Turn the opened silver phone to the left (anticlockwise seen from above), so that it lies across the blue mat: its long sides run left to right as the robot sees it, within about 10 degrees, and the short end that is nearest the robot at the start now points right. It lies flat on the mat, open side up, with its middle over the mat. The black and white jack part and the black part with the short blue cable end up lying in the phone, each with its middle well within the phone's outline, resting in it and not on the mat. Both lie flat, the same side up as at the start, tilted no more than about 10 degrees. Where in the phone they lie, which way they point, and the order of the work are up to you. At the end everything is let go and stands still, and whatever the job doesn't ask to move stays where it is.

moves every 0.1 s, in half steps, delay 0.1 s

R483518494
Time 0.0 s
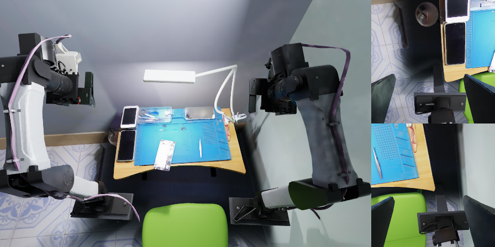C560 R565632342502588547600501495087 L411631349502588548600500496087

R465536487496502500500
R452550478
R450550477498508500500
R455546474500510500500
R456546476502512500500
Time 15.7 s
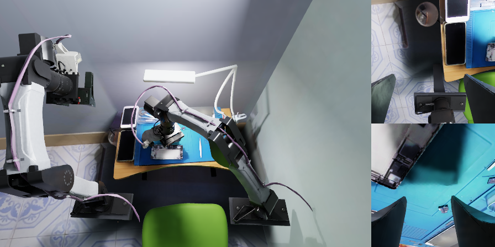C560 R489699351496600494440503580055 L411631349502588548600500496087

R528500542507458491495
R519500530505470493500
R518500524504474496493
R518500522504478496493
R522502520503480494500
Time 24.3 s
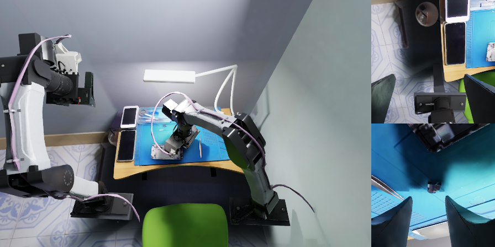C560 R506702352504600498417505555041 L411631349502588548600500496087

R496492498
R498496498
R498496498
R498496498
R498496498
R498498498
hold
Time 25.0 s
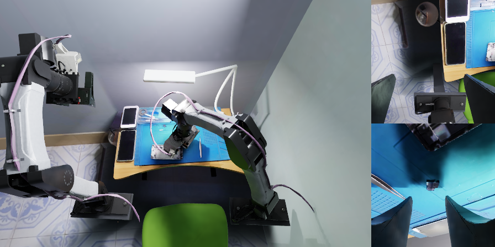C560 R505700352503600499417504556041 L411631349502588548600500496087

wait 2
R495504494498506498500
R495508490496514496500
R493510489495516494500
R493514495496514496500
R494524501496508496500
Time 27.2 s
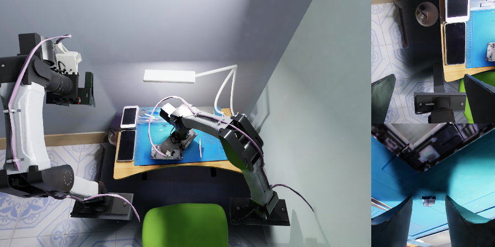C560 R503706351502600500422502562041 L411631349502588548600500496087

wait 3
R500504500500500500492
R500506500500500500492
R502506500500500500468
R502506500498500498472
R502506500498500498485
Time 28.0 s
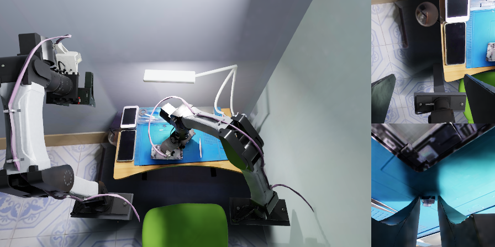C560 R503706351501600501422501563018 L411631349502588548600500496087

R502508498498500498492
R502508498498500498492
R502510498498500498492
R500490496
R497470494496498496490
R487442487
R469418487500500502490
R451430471
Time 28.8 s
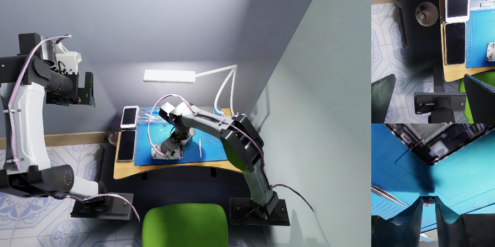C560 R504701348505600497422506562015 L411631349502588548600500496087

R439450456503502506490
R452472460
R456482456
R451484450
R460486462500506504490
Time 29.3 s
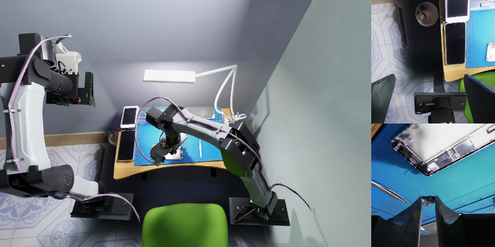C560 R495694339505600499421505561015 L411631349502588548600500496087

R453496452
R453504448
R460506460
R469526473
R483548488498504498490
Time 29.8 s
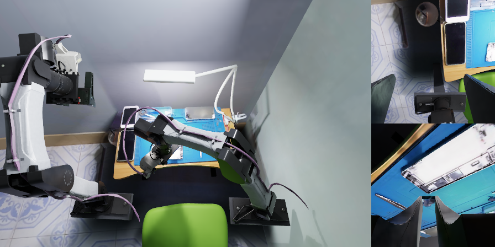C560 R486692329503600500420502561015 L411631349502588548600500496087

R491562495496504496490
R503568492493504491490
R507562491493502489490
R505556491493502491490
R505554493493500493490
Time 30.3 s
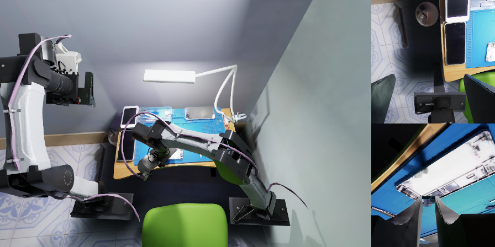C560 R484697328500600501422500562015 L411631349502588548600500496087

R505552493493500493490
R508550495493500491490
R508550499493500491490
R508550501493500491490
R508550501493500491490
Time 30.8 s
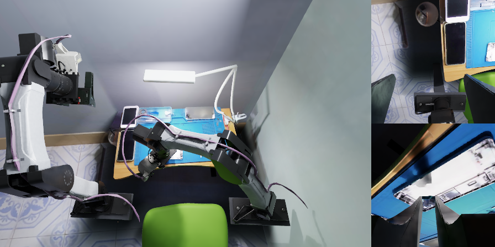C560 R484700328500600501422500562015 L411631349502588548600500496087

R508544499493500493490
R508540497495500492490
R510536497495500492490
R508532497495500492490
R508532499495500492490
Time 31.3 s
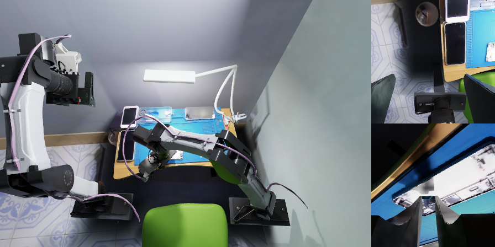C560 R484702328501600501422500562015 L411631349502588548600500496087

R508530499495500492490
R508530499495500492490
R506530499495500492490
R506530499495500492490
R506530499495500492490
R506530499495500492490
R506530499495500492490
R506524499495500494490
R502512500
R502508502
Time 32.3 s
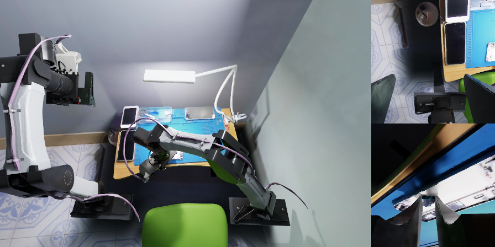C560 R484705328503600500422503562016 L411631349502588548600500496087

R502508500
R502508500498500498514
R502508502498500498513
R500508502498500498510
R500508502
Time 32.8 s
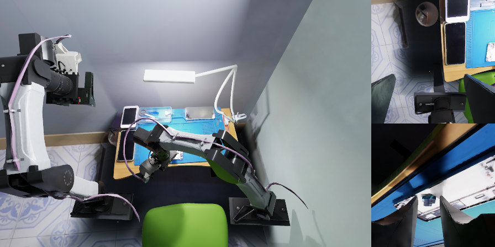C560 R485705328503600500422503562027 L411631349502588548600500496087

R500508502
R500508502
R492496505500500504500
R485484509501500508500
R485464509501500508500
R485446509501500508500
R499426506501504508500 L512518497498498500494
R513412507501510508500 L524538494498496500494
R515412507501512510500 L525542490498494500500
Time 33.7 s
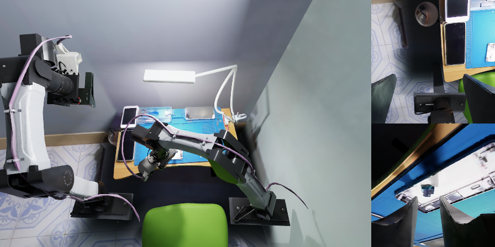C560 R485700328505600499422505562027 L412633349502588547600500496083

R525410510504520518500 L533546483498490500490
R541418508502528520500 L536552482500488502490
R566430500498534516500 L544564480496486500494
R552452497497526510500 L527546483496486500500
R552462493497526508500 L525548486498484500489
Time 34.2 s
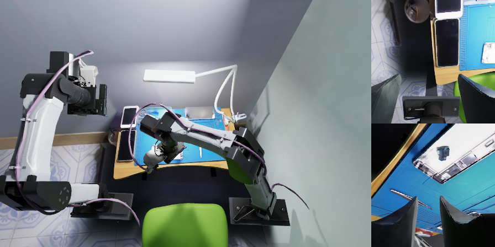C560 R494689329501600499431502572027 L420645347501589545600500498072

R559466488495528509500 L531554487500484502489
R573460491495534511500 L540566480498486502494
R550460497497528512500 L525544484498486502500
R548460495499528514500 L523546486498484502490
R555468489497528512500 L529550489500484502490
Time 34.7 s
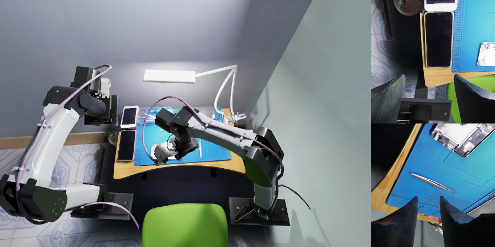C560 R506684329499600497444502583027 L427657344499591542600500503060

R571466489495534513500 L541566484498484502494
R548468495499526512500 L525546488498486502500
R548468493499526512500 L525546492500484502490
R555472489497526510500 L532552499502484502490
R569468491497532512500 L544568494498484502495
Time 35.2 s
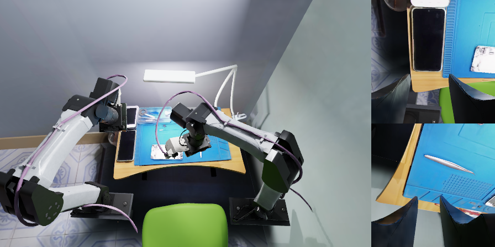C560 R518681328496600496459502591027 L435667343497591541600500508046

R549472491499524510500 L526550494496484502500
R551472489497524510500 L528552499494484503492
R559476486497528510500 L537556509496484502492
R573474487497532510500 L549568509494484503495
R549474487499524510500 L530552501494486505500
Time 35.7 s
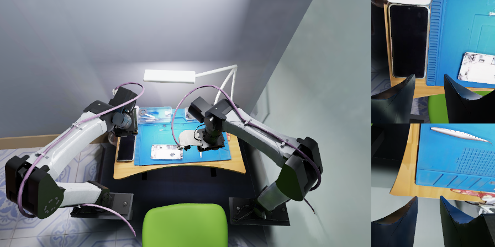C560 R528677328492600496475502597027 L443676343495592540599500512036

R547476487499524512500 L533546509496484502495
R557480487497526510500 L542544522498484502495
R573476487497532510500 L555554531496484502500
R547478489499522510500 L539534526500486502500
R545478488501522512500 L544514544506486499500
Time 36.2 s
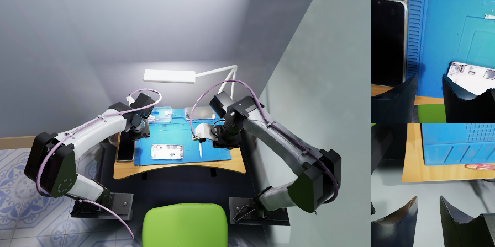C560 R543673328487599498496502600027 L453690345491594532598503519032

R553480485499524512500 L554504559508486499500
R569476485499530512500 L567512570504486500500
R545480490501520510500 L547510550504488500500
R543482490501518510500 L545508548504488500500
R551484487501518510500 L549508554504488500500
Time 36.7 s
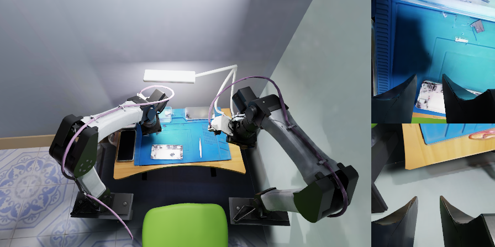C560 R555669327483599500515502599027 L462694354489595530597503525032

R559480488503522510500 L556512559502488500500
R543482490505514510500 L542514542500490502500
R535484491503512510500 L525504526502492502500
R531486491503510510500 L513496515504496502500
R529484493505510510500 L507494509
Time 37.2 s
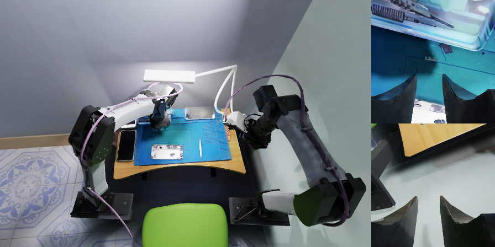C560 R565667326481598502529503596027 L470697362489595529595502530032

R524482494507508507500 L505496508
R518482494507506507500 L503496506
R514484497507504507500 L503496506
R512482499507502507500 L503496506
R510482499509502507500 L503496506
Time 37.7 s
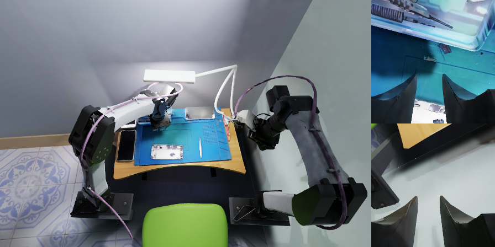C560 R572667325479598503537505593027 L470697362489595530595501530032

R510480501509504505500 L503496506
R508480503509502505500 L503498506
R502480504509500505500 L500500504
R498480504511498505500
R494482505511498505500
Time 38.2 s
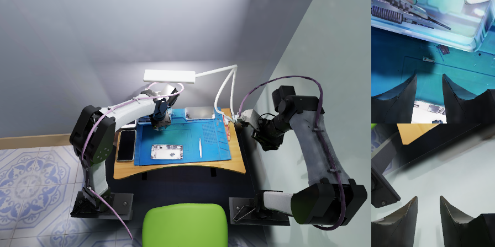C560 R574666324479598503540506591027 L471697362488594531595502531032

R496482504509498505500
R496482502509498505500
R496482504509498505500
R494482505508498503500
R494482505508498503500
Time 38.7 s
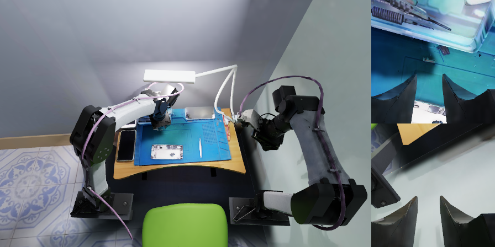C560 R574666324478597503540506591027 L471697362488594531595502531032

R496482504508498503500
R496482502508498503500
R494482503508498503500
R494482505508498503500
R496482504508498503500
R496482504508498503500
R494484503508498503500
R494484503508498503500
R496484502508498503500
R496484502508498503500
R494484503508498503500
R494484503508498503500
R496484502508498503500
R496484502508498503500
R496484502508498503500
R494484503508498503500
R496484502508498503500
R496484502508498503500
R496486504506498503500
R496486504506500503500
R496486502506500503500
R496488502506500503500
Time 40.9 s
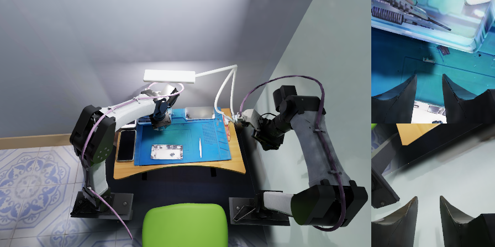C560 R574666324478597504540505592027 L471697362488594531595502531032

R496488502506500503500
R496488502506500503500 L501502506
R496488502506500503500 L501504512500498500500
R496488502506500503500 L499508514
R498490502 L496508516500498502500
R498492502 L494508517
L494506519500498502500
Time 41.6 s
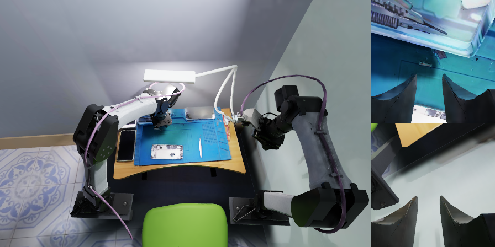C560 R574664325477597507540503592027 L472698364487594530595503531032

L492506521502498504500
L490506521
L488508521502496504500
L486508523
L486506525
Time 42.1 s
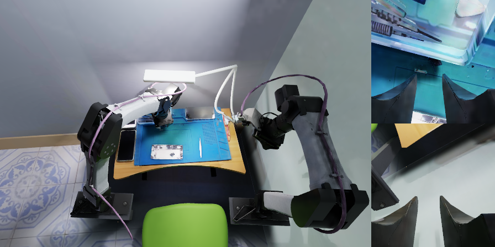C560 R574664325476597507540503592027 L473700366486594530595504531032

L486506525502496504500
L488510521
L487514515
L487514511
L487516511
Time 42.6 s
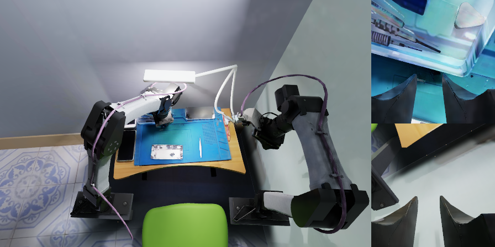C560 R574664325476597507540503592027 L472702368484594530594505532032

L487518509
L484522506
L482528504
L480532500
L478534498
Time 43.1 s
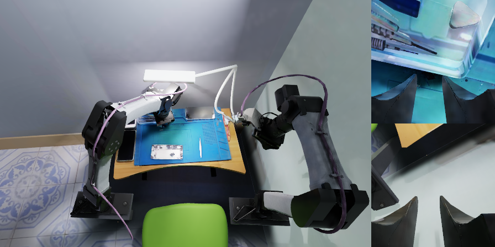C560 R574664325476597507540503592027 L474703370486594532595503532032

L477536494496498504500
L475538494496498504500
L500500500500500500500
hold
hold
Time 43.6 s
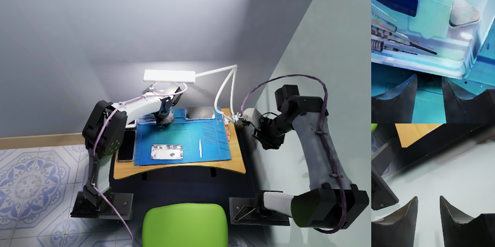C560 R574664325476597507540503592027 L474703370486594533595502532031

L496500502
L496502502500498500492
L496506502500498500492
L496506502500498500479
L496506502500500500483
L500506504500500498490
L498508502500500498494
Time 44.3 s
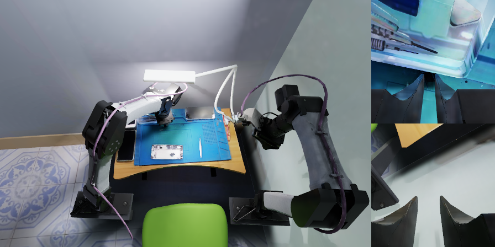C560 R574664325476597507540503592027 L474703370486593533595503532013

L496510498
L496510498
L496510498
L496510498
L496510498
L496510496
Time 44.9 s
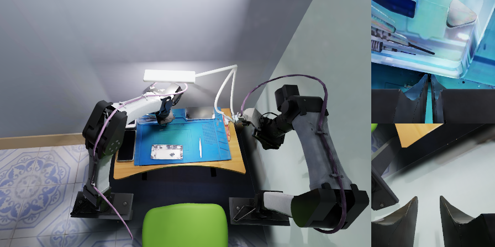C560 R574664325476597507540503592027 L474703371486593534595502532004

L493510495
L493510493
L493510493
L493510493
L493510493
L493510493
L493510493
L495496488
L494482484
L492478479500486502512
L492474475506472503512
L490472477513462505520
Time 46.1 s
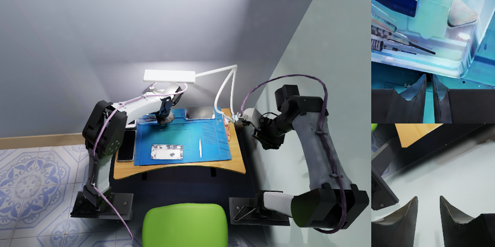C560 R574664325476597507540503592027 L474703370485593533594503535011

L492468481517456506513
L497464490518466502507
L502466498516478500500
L500466502512488499500
L500466500510494499500
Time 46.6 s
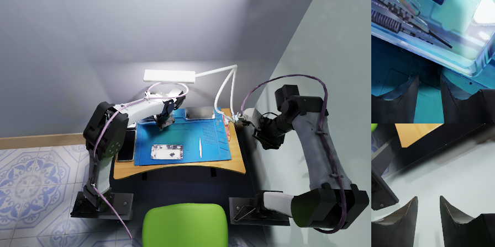C560 R574664325476597507540503592027 L472703367476592532586505551027

L500468500510496501500
L500468500508498501500
L500466500508498501500
L500468500508498499500
L500468502508498499500
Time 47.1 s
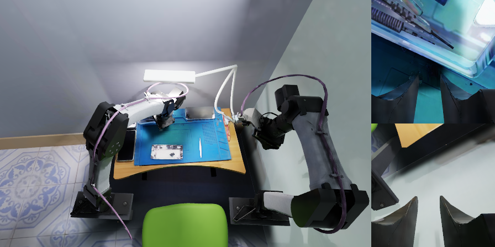C560 R574664325476597507540503592027 L472703367475591532585504553027

L500468502508500499500
L500468502508500499500
L500468500508500499500
L500468500508500499500
L500468500508500501500
L500468500508500501500
L500468500508500499500
L500468500508500499500
L500468498508500499500
L500468500508500499500
L500468500508500499500
L500468500508500499500
L500468500508500499500
L500468500508500499500
L500468500508500499500
L500468500508500499500
L502472502506500501500
L500482500
L502492502
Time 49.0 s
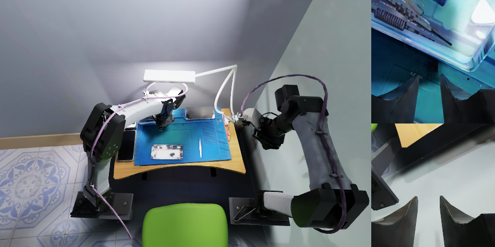C560 R574664325476597507540503592027 L472700367475591535585503553027

L502494504
L502494504
L504494504
L501496508
L495498513
L493498515500498502500
L490500517
L490502521498500502500
L488504525
L490510525
L496516520
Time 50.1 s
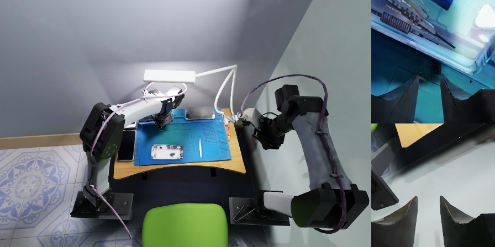C560 R574664325476597507540503592027 L470699367474590534584504554027

L499520514
L499526514
L499532514
L497536510494500505500
L495540507494500505500
